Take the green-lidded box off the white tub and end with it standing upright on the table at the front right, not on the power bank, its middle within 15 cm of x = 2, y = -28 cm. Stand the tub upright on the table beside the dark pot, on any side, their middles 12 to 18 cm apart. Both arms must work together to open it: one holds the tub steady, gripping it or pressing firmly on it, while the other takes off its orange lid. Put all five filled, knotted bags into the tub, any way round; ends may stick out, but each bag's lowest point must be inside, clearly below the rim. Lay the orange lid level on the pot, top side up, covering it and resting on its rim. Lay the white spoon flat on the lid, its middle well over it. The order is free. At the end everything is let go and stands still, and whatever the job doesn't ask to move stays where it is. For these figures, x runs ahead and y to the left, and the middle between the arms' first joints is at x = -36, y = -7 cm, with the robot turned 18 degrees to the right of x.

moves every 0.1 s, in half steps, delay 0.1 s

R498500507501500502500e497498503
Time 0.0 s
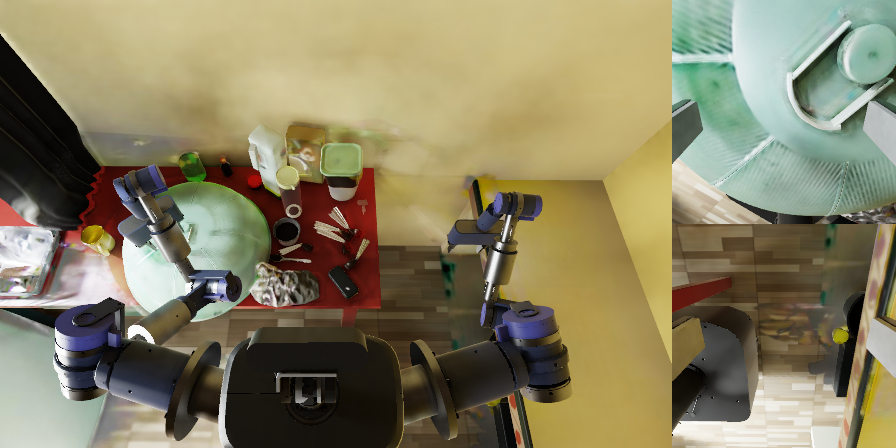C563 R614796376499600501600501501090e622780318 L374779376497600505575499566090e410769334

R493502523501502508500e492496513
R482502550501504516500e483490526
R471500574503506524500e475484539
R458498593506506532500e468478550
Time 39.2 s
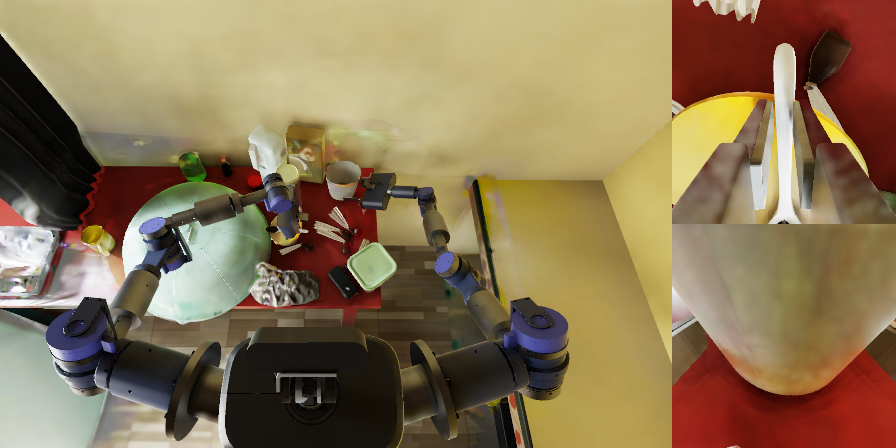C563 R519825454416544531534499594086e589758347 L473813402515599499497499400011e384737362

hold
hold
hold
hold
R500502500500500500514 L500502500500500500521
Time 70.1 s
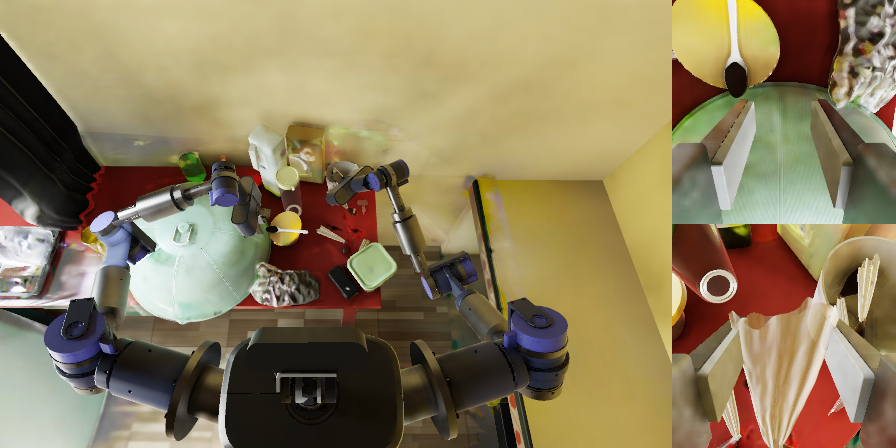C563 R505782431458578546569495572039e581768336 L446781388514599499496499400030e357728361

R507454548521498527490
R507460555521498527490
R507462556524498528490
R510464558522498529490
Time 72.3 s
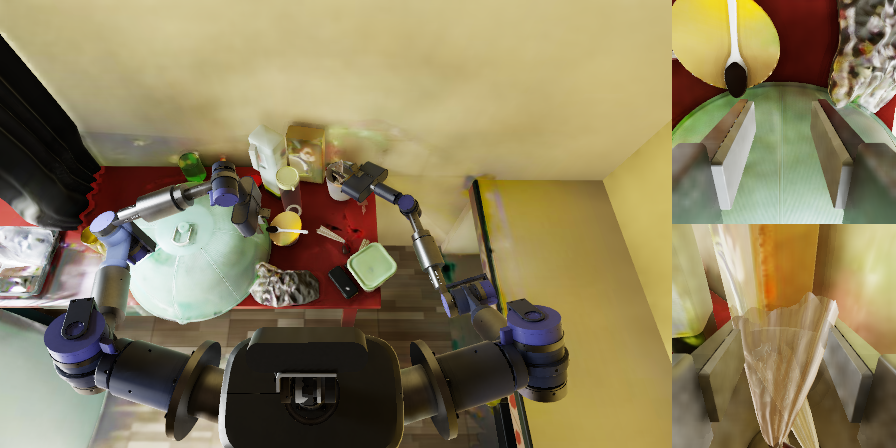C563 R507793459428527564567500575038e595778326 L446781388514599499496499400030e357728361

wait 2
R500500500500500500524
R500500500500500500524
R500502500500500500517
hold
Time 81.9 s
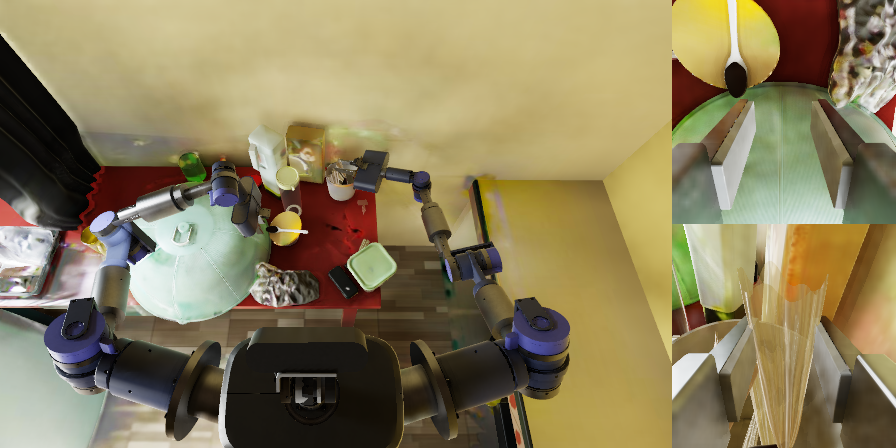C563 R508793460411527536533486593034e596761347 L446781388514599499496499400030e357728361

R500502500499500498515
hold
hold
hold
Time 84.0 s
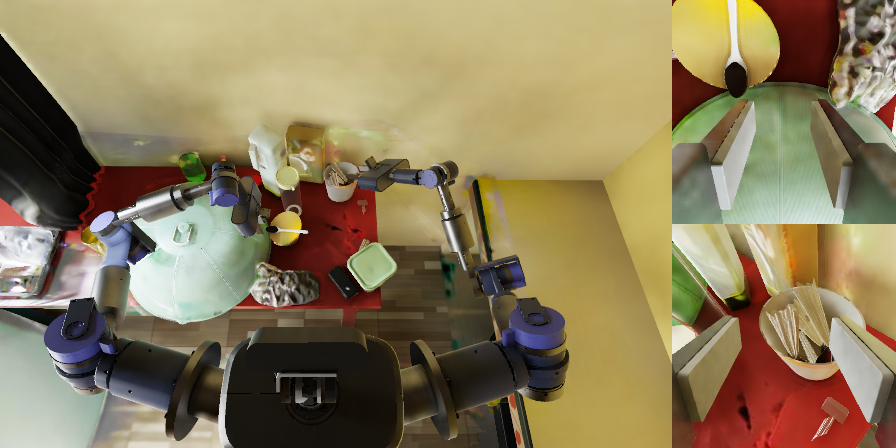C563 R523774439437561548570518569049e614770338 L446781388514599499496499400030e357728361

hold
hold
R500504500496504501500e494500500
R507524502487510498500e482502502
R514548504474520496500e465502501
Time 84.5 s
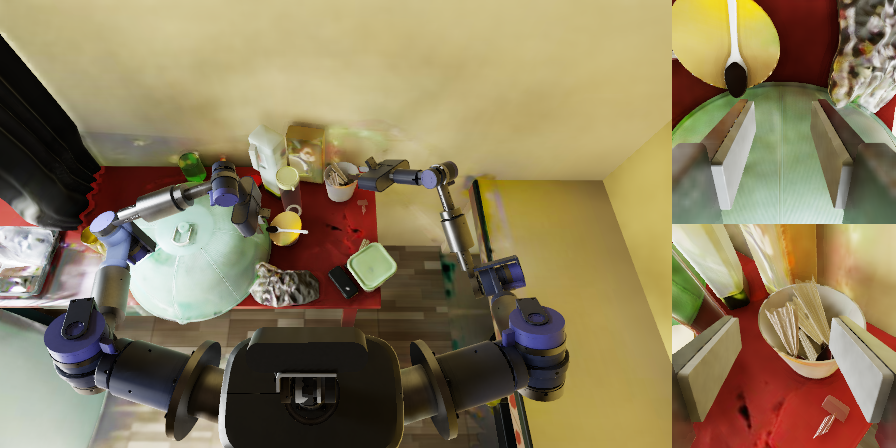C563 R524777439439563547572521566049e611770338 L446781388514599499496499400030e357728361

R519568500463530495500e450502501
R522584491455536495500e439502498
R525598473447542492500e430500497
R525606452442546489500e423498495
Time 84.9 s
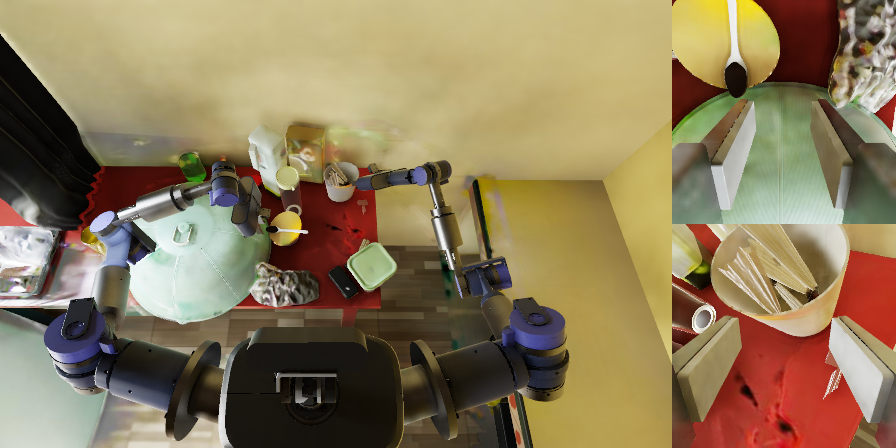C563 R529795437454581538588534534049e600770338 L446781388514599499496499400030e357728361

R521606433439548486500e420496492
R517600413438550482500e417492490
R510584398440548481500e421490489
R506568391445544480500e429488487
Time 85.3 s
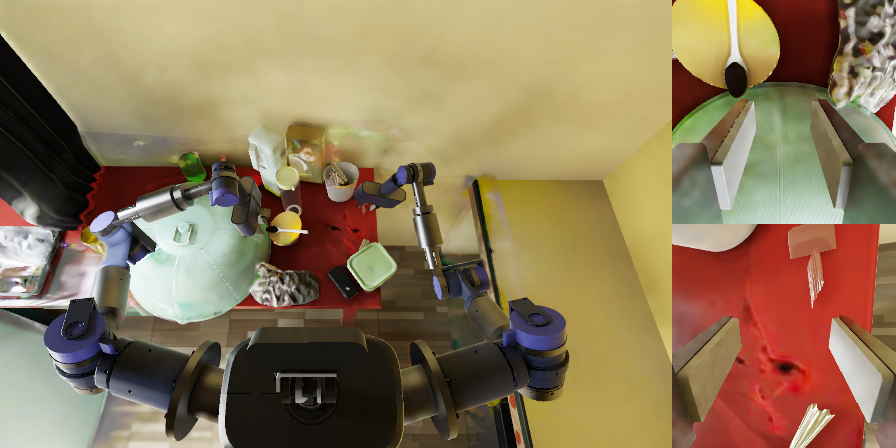C563 R534816420475596510595527484049e584769336 L446781388514599499496499400030e357728361

R502552394451538478500e437488486
R500536406460530479500e446488490
R497522425471522482500e461492489
R496510455484512488500e477494493
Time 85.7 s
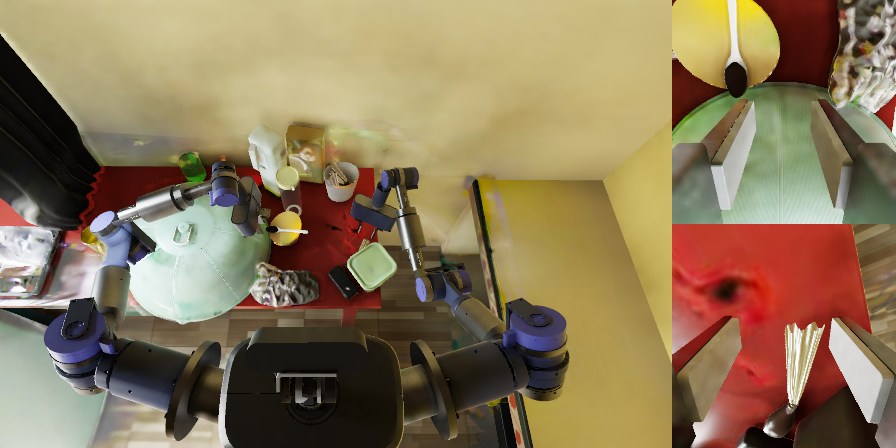C563 R535825400490598484590502456049e574767334 L446781388514599499496499400030e357728361

R497502484494504495500e491498499
hold
hold
hold
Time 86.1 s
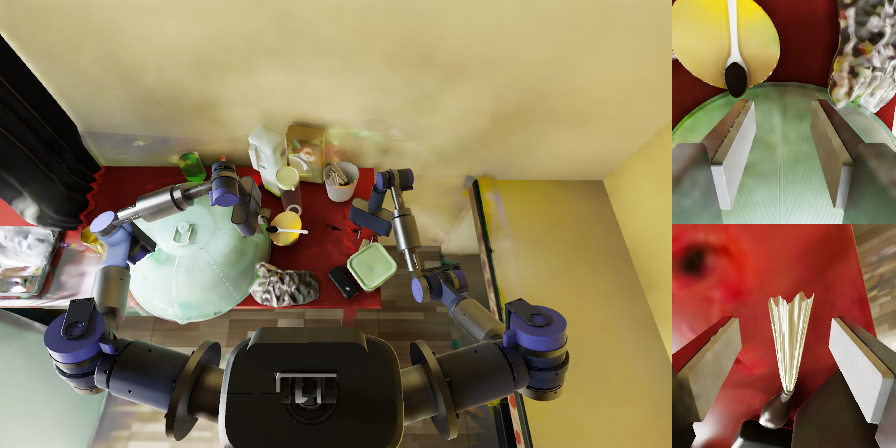C563 R535826398491598483589500455049e572767332 L446781388514599499496499400030e357728361

hold
R501510497e503504495
R501528491500504500500e504512486
R501532489e503514484
R502518493e501508489
R502504499
hold
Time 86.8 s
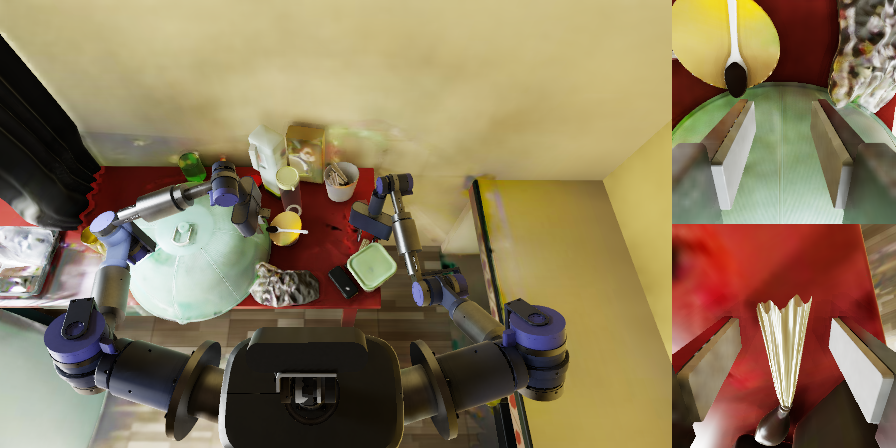C563 R535829397491598482589500453049e572768331 L446781388514599499496499400030e357728361

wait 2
R500502500
R500504500
R500504500
R499506498
R500506500
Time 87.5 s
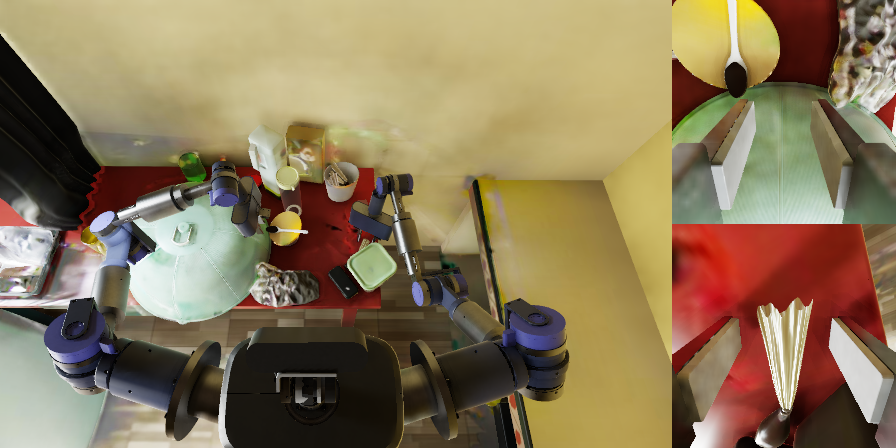C563 R535830397491598483589500454049e572768331 L446781388514599499496499400030e357728361

R500500500
R500500500
R500500500
R502498499
R502498499
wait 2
R499500498500500500460
R500500500500500500460
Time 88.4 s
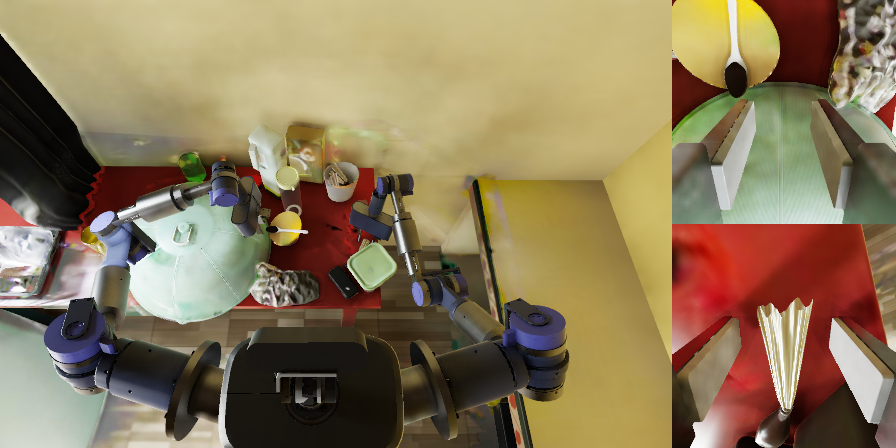C563 R535830397491598482588500453032e572768331 L446781388514599499496499400030e357728361

R500500500500500500469
R500500500500500500480
R500500500500500500480
R500500500500500500480
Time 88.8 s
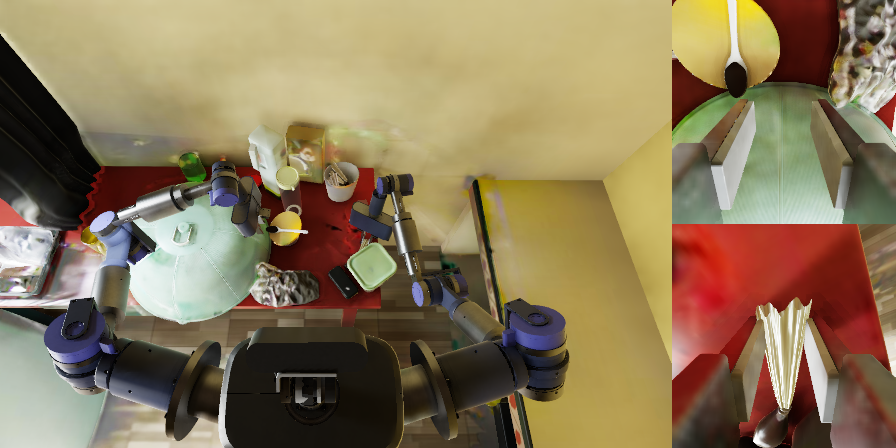C563 R535830397491598482588500453021e573767333 L446781388514599499496499400030e357728361

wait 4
R517472534
R536446568
R533438565506494500490
R523444545513488502490
R508452527520482502490
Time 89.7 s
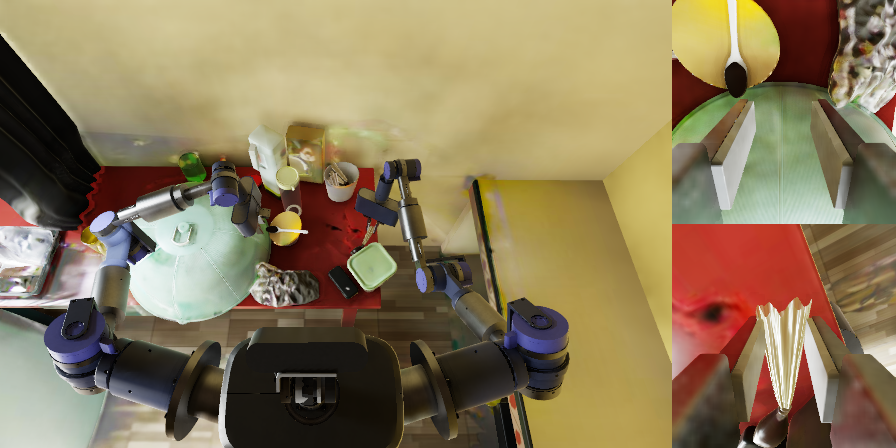C563 R541819408491599486591503458021e575763339 L446781388514599499496499400030e357728361

R498458515524478503490
R488462521526476502490
R481460531526476502490
R476458537526474504490
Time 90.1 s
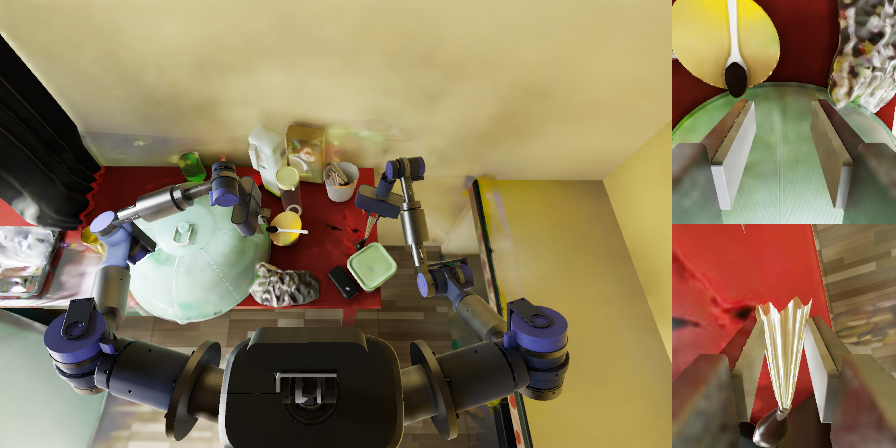C563 R539810413490599503597511476021e576765337 L446781388514599499496499400030e357728361

R475458539525474505490
R477460539524476503490
R475458541526476502490
R475458541526476504490
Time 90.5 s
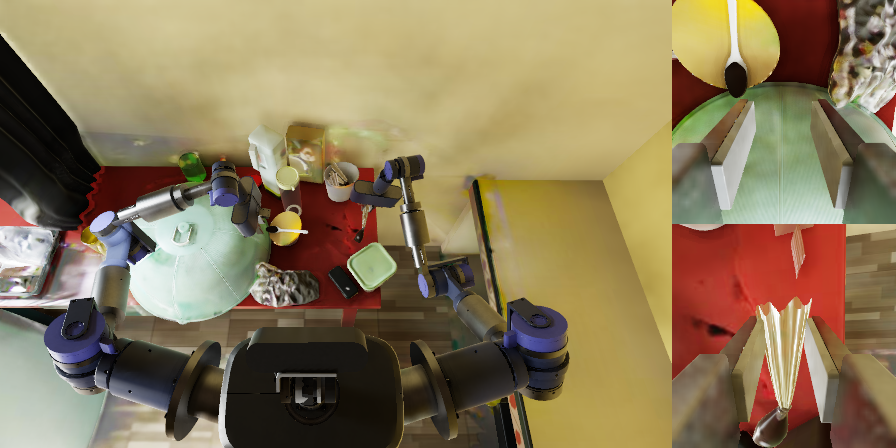C563 R533801421485597519599516498021e577766337 L446781388514599499496499400030e357728361

R475458539526476504490
R475458539526476502490
R475458539526476502490
R475458541526476504490
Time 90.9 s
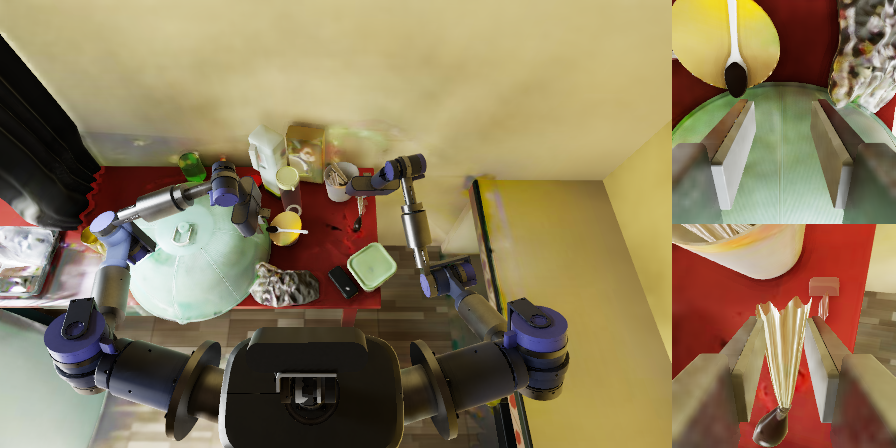C563 R528792430477591534597517519021e579766337 L446781388514599499496499400030e357728361

R475458541526474504490
R477458539524474503490
R477458539524476503490
R475456541526476504490
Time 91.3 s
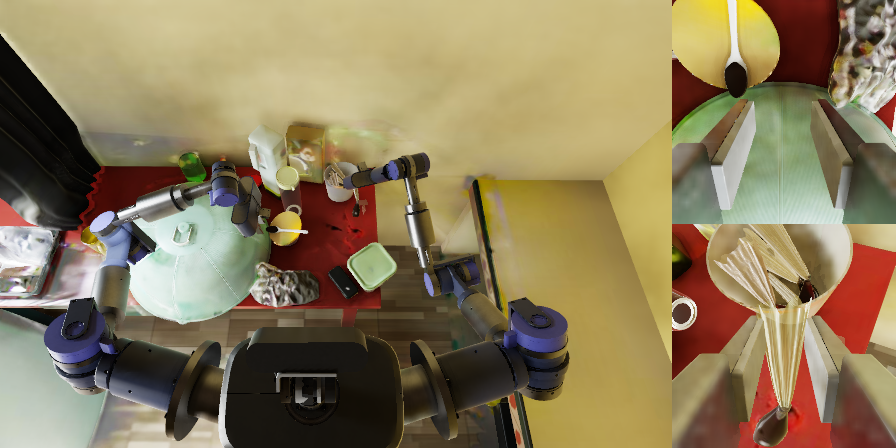C563 R522783439467583545590513540021e581766339 L446781388514599499496499400030e357728361

R475458539526476504490
R475458539525476505490
R475458539525476505490
R475458539526476504490
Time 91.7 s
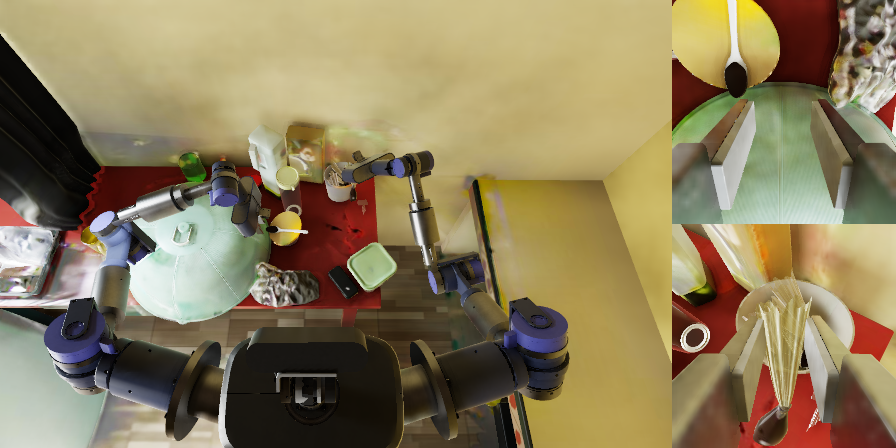C563 R516774447456572553581506559021e584765340 L446781388514599499496499400030e357728361

R475456539526476502490
R477456539524476503490
R477456539525476505490
R475458539525476505490
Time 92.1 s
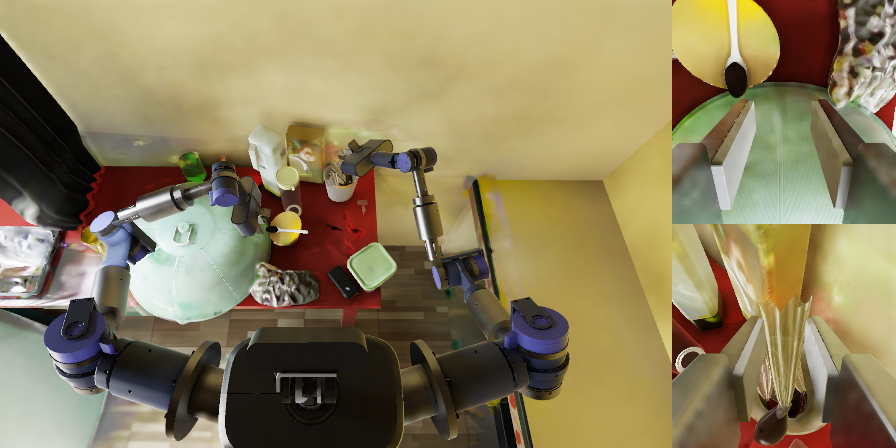C563 R511765455444560557568495573021e587763343 L446781388514599499496499400030e357728361

R475458539525476505490
R486474523516486503490
R498492507
hold
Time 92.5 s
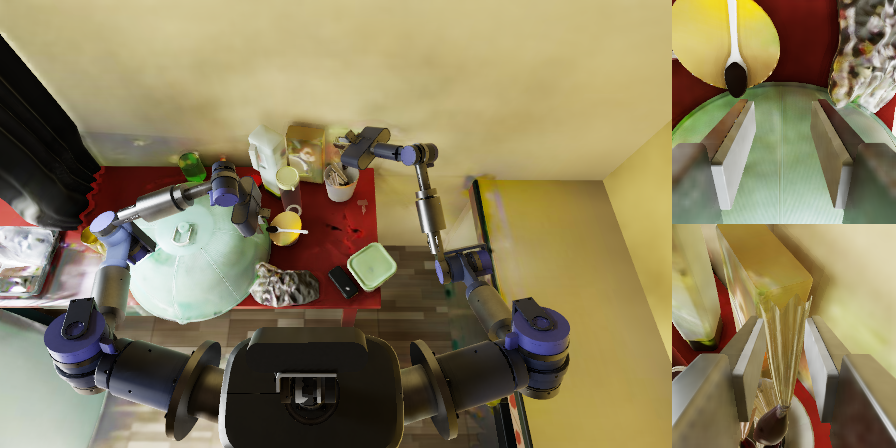C563 R507759460436552557560487579021e588762344 L446781388514599499496499400030e357728361

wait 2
R495544504e496512487
R487646504498498501490e491542452
R491732490e491562425
R495704478497502499490e493554431
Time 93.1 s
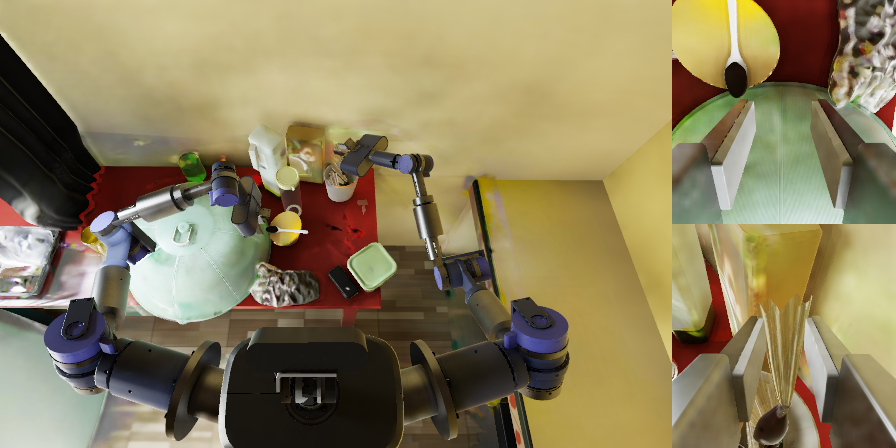C563 R507785461436552556559486580021e588766340 L446781388514599499496499400030e357728361

R500594485e497526465
R500520494
R499502498
hold
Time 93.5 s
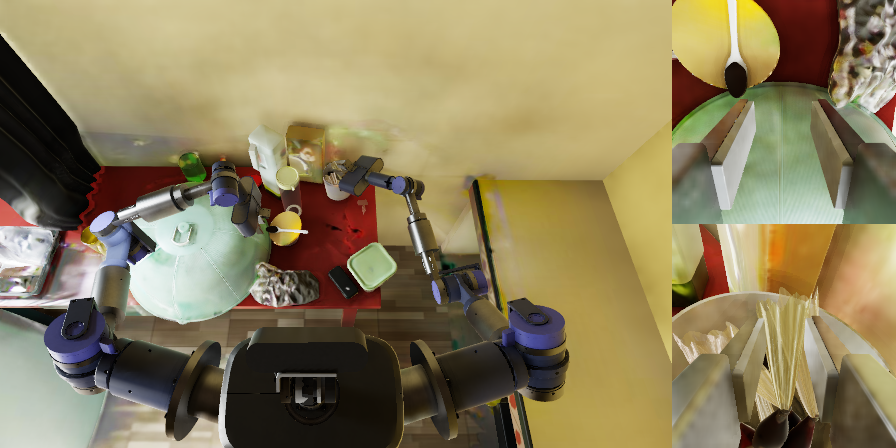C563 R507797459437553557560487579021e587771334 L446781388514599499496499400030e357728361

hold
R500500500500500500523
R500500500500500500523
R500500500500500500514
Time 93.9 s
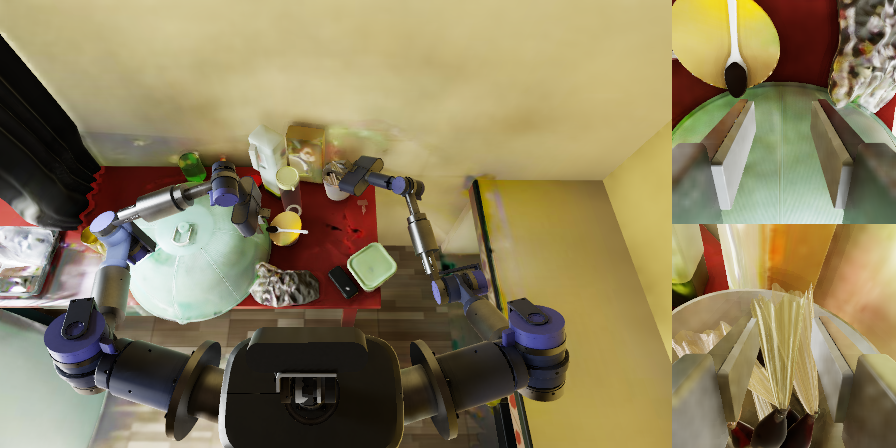C563 R507797459437553557560487579043e587771334 L446781388514599499496499400030e357728361

hold
hold
hold
hold
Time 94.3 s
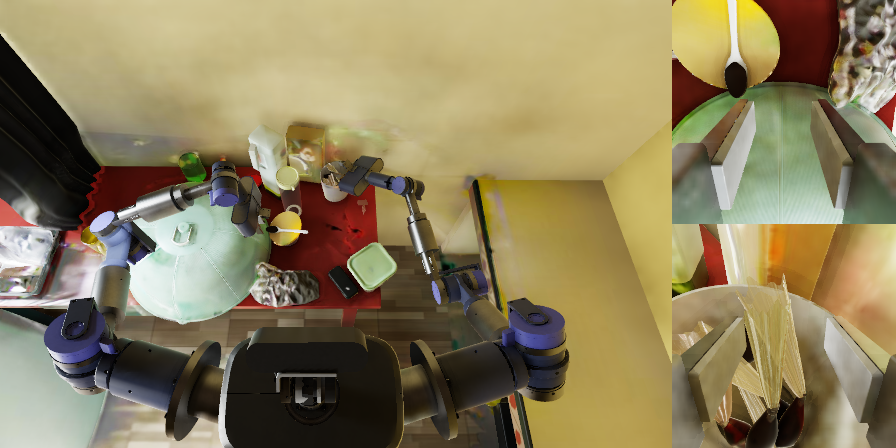C563 R507797459437553557560487579043e588772333 L446781388514599499496499400030e357728361

hold
R524474478
R549448457
R547458468494510500500
R534476487488520502500
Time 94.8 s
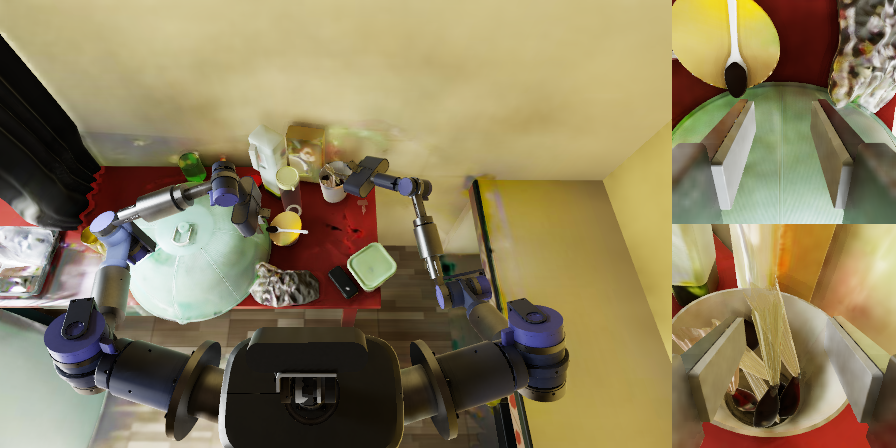C563 R514789454440554558564490576043e589774330 L446781388514599499496499400030e357728361

R523482501485526500500
R518488505485528498500
R514488506485528500500
R515486508485528500500
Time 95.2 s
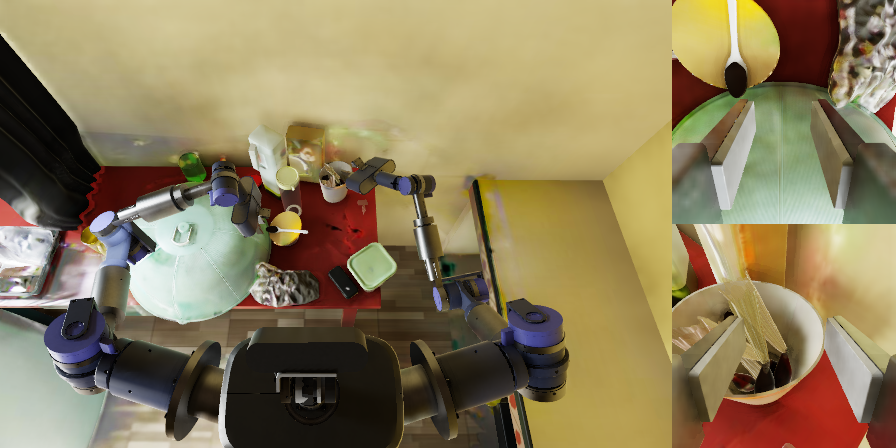C563 R518787454451560563577498563043e586773330 L446781388514599499496499400030e357728361

R517486507484528501500
R517484507484528501500
R515484508485528498500
R515486508485526498500
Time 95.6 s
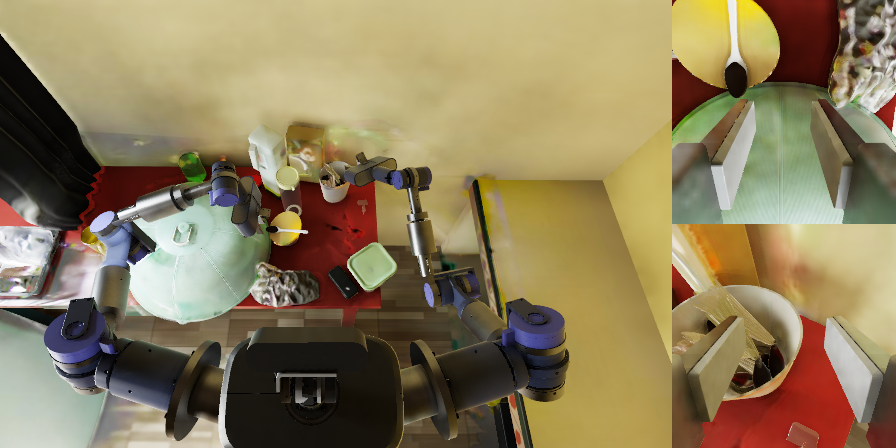C563 R523784456466569564590505543043e579769333 L446781388514599499496499400030e357728361

R514486506484526501500
R515486508484528501500
R515484508485528500500
R515484508485528500500
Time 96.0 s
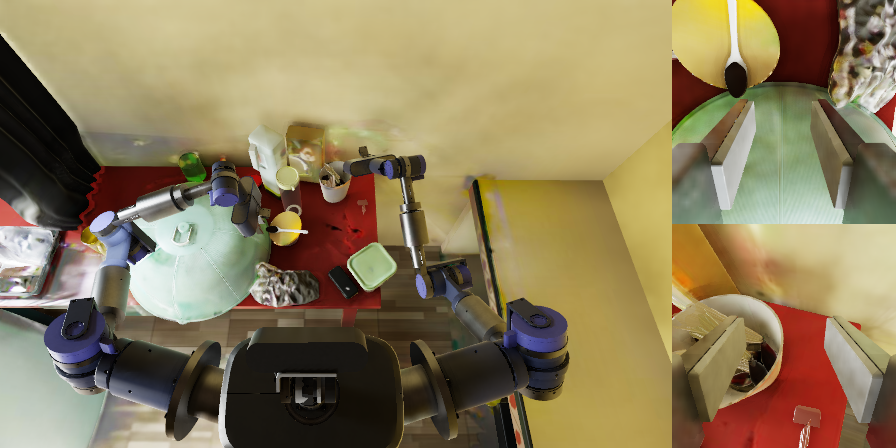C563 R526782457478576561597510522043e573763338 L446781388514599499496499400030e357728361

R508490504490516501500
R501494502
hold
hold
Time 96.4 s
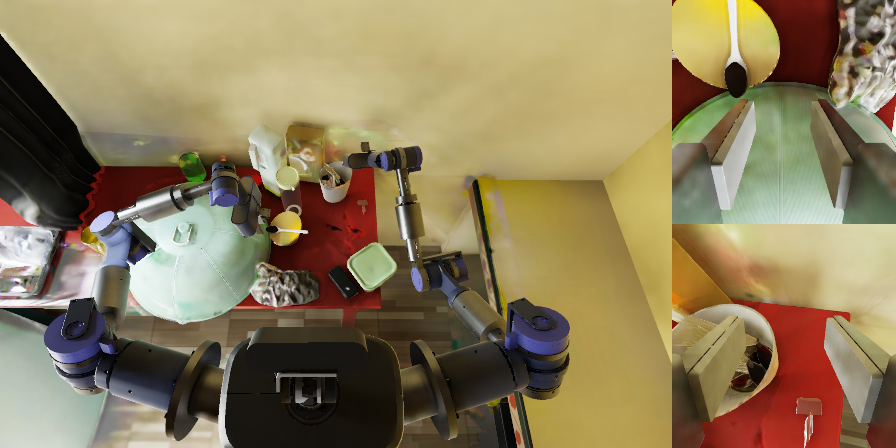C563 R527780458481578560598511518043e571761340 L446781388514599499496499400030e357728361

hold
R489528506e506504498
R470588518501500497500e518512496
R463638522e527516498
R479622513e524514497
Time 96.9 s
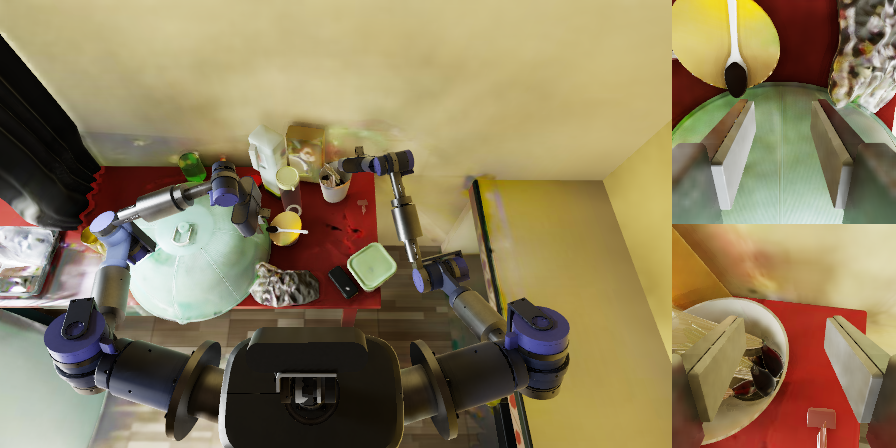C563 R520800461481578560598510518043e573762339 L446781388514599499496499400030e357728361

R495554504e512506498
R500512500
hold
hold
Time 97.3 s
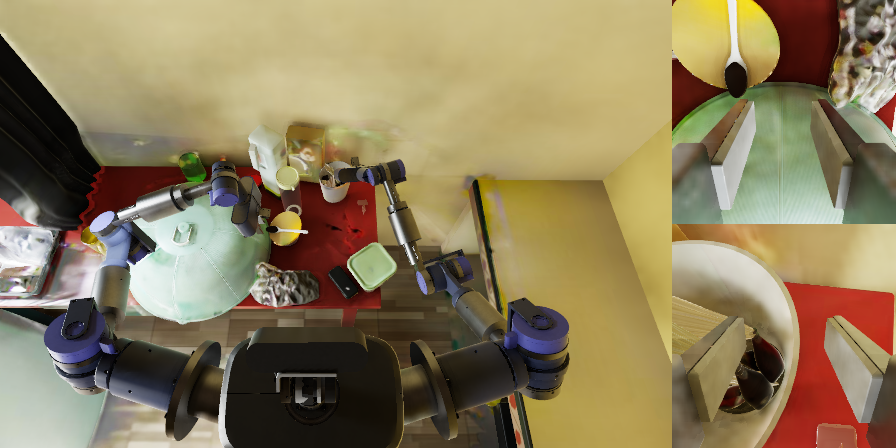C563 R520804461481578560598510518043e575763339 L446781388514599499496499400030e357728361

hold
R501500502498500501460
R500498500498500501460
R500498500500500500475
R500500500500500500491
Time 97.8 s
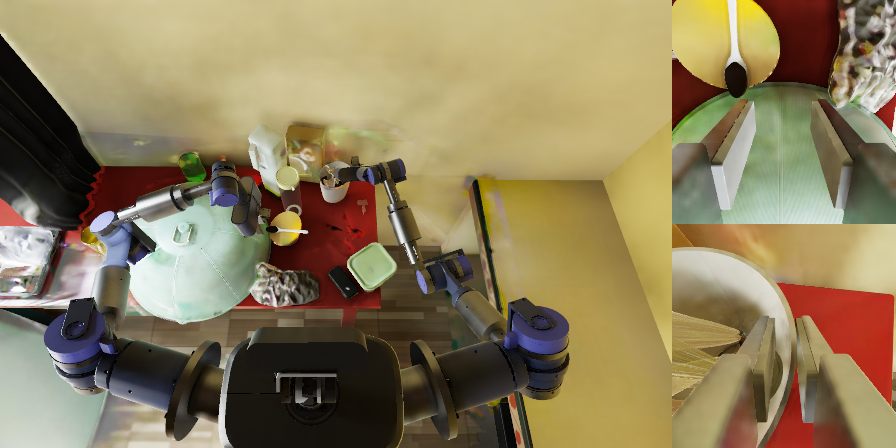C563 R520804461481578559598510518010e575763339 L446781388514599499496499400030e357728361

R500500500500500500491
R500500500500500500491
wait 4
R496480487
R491460471
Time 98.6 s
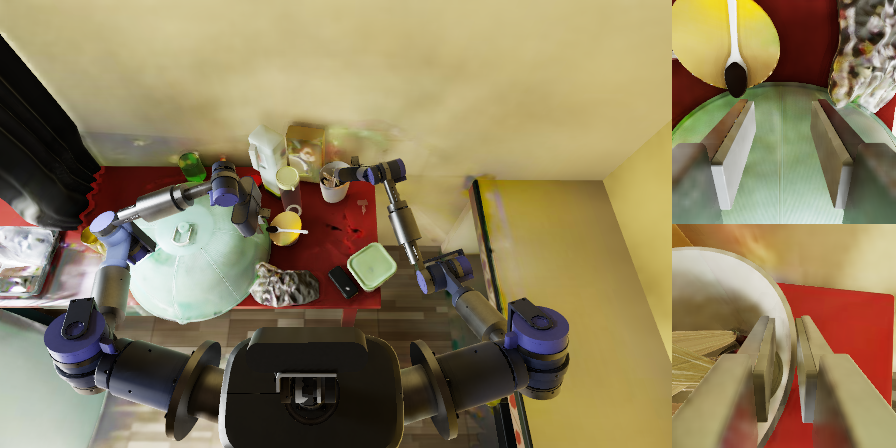C563 R520802460481578559598510518010e575763339 L446781388514599499496499400030e357728361

R493474479
R498494494
hold
hold
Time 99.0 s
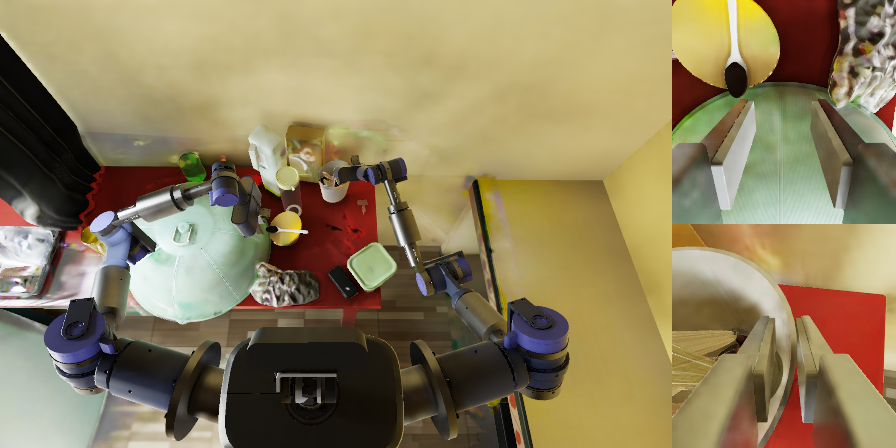C563 R520798458481578560598510518010e575765338 L446781388514599499496499400030e357728361

R495500485e503508491
R483502447e510528472
R466508400e518546450
R456514367e524554436
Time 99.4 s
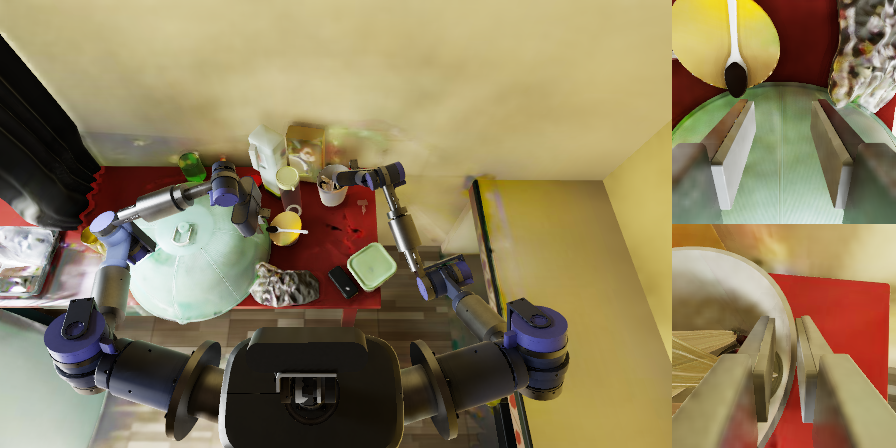C563 R516799447481578560598510517010e577769333 L446781388514599499496499400030e357728361

R455514365e522550438
R469510403e516532457
R487506458e509514482
R497502490
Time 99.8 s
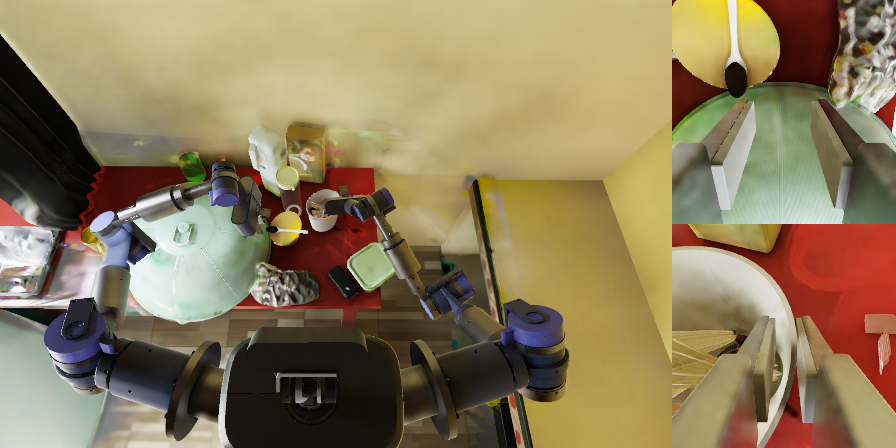C563 R509801427481578559598510518010e580776324 L446781388514599499496499400030e357728361

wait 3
R500504500
R500506500
R500506500
R501506502
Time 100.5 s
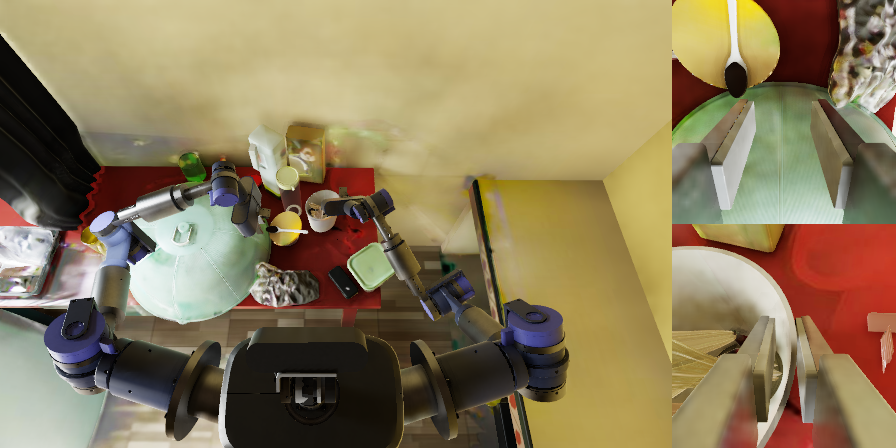C563 R509801427481578560598510518010e580776324 L446781388514599499496499400030e357728361

R500506500
R500506500
R500506500
R502504499
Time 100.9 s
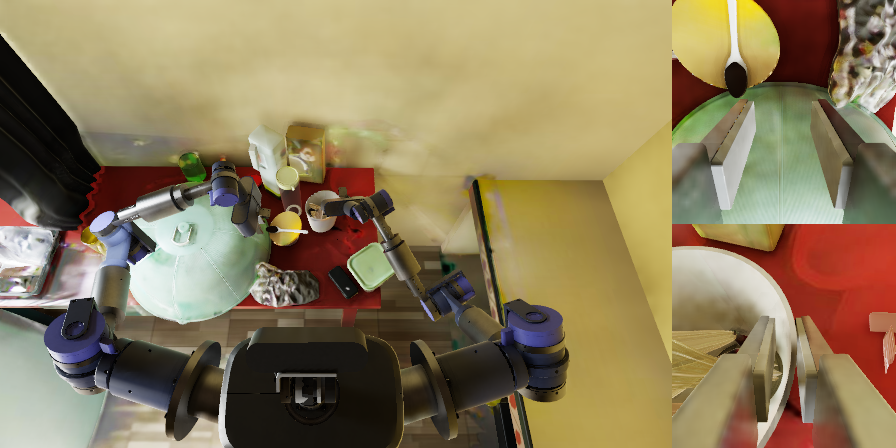C563 R509802427481578560598510518010e580776323 L446781388514599499496499400030e357728361

R502504499
R500504500
R500504500
R500504500
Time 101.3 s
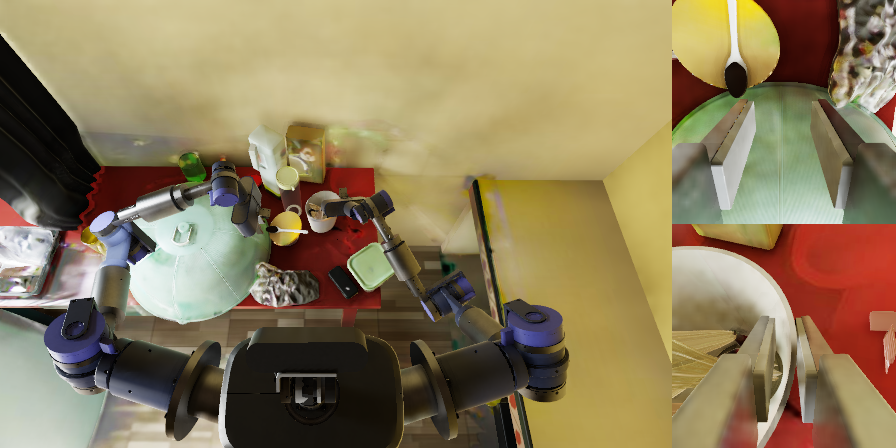C563 R509803427481578560598510518010e580777323 L446781388514599499496499400030e357728361

R500506500
R501506502
R501506502
hold
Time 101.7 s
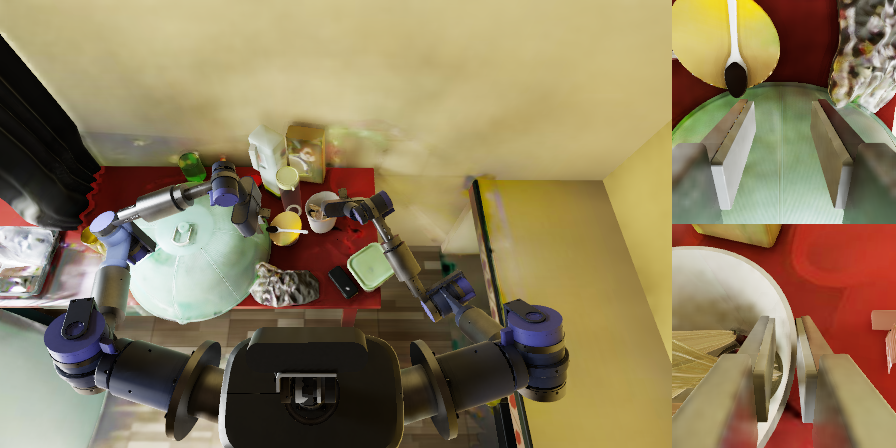C563 R509804427481578560598510518010e580777323 L446781388514599499496499400030e357728361

hold
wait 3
R500502500501500502525
R499500498501500502525
R501500497500500500514
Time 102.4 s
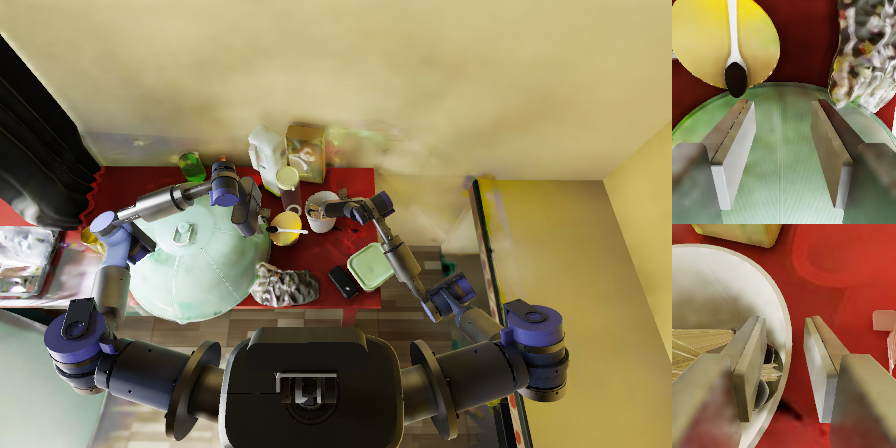C563 R509804427480578560598511518035e580777323 L446781388514599499496499400030e357728361

hold
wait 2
R504464492
R509428482
R522416483
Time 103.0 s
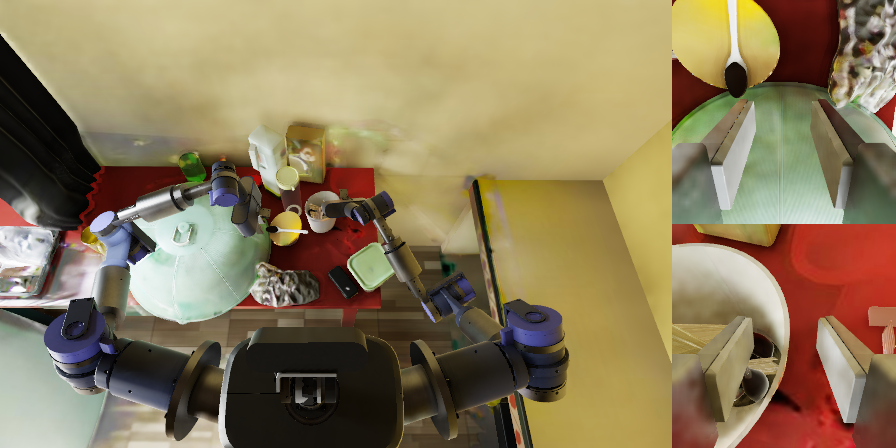C563 R510798425481578560598511518035e581777323 L446781388514599499496499400030e357728361

R534422483
R545426482
R549426482
R549426482
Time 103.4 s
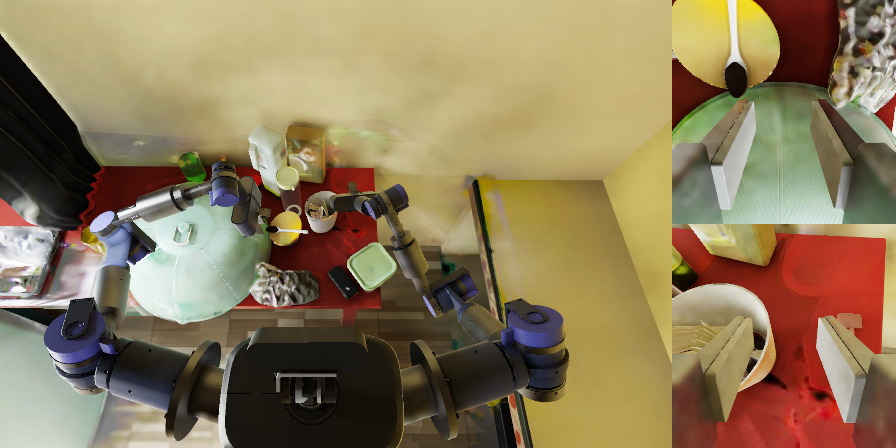C563 R519782421480578559598511518035e582775327 L446781388514599499496499400030e357728361

R549426482
R529458491
R508488499
hold
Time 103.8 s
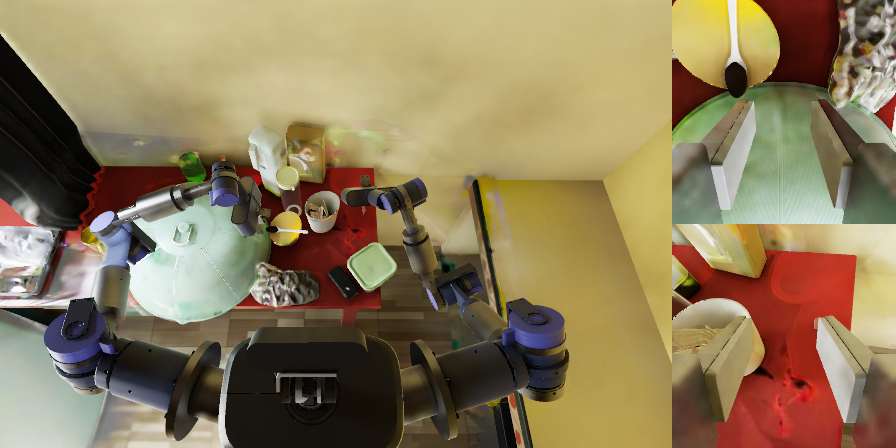C563 R525772419480577560598511518035e584773330 L446781388514599499496499400030e357728361

hold
hold
hold
hold
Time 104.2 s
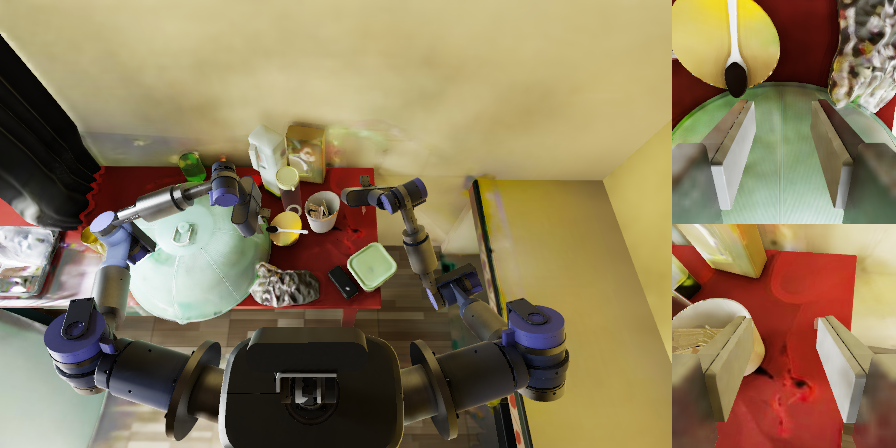C563 R525772419480577560598511518035e584773330 L446781388514599499496499400030e357728361

hold
hold
hold
hold
